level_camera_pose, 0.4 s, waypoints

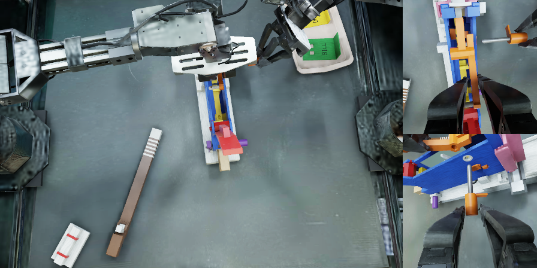R 122 746 355, -68 60 -42, -7 52 85, 15. L 32 700 300, 13 98 15, 98 -15 10, 8. Camera 874, -1 97 24, 100 1 0
R531686339432560458493552585015 L508675325513598515598485510008

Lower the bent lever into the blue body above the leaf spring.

R531686339432560458493552585000 L509677325512598515599487509000
